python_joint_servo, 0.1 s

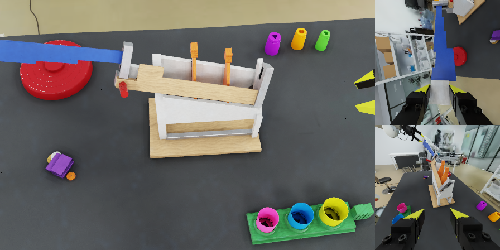R joints -32 -22 42 111 -15 50 -62, 595 -274 226, 19 77 -61, 97 -24 0, 46. L joints -14 -2 22 107 68 77 80, 626 435 372, 86 -3 -51, -49 25 -84, 36. Camera 182 68 842, 52 -3 -85, -7 -100 0
right.servo_j([-0.553, -0.380, 0.731, 1.944, -0.254, 0.869, -1.083])
right.gripper.move(0.046)
left.servo_j([-0.237, -0.033, 0.383, 1.873, 1.181, 1.337, 1.402])
left.gripper.move(0.036)

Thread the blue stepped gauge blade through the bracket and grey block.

left.servo_j([-0.228, -0.040, 0.387, 1.873, 1.170, 1.340, 1.411])
left.gripper.move(0.023)
